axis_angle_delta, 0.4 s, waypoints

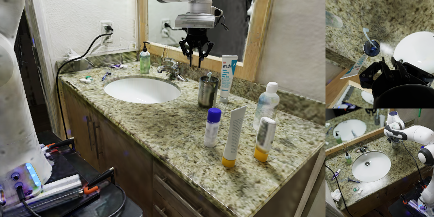R 650 -88 158, 3 -1 -100, -40 92 -2, 30. Camera -89 -585 377, 67 60 -43, 68 -74 2

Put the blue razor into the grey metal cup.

position: -2.8 17.6 -2.1; rotation: -0.04 0.19 0.98 5.0; gripper: 3.1
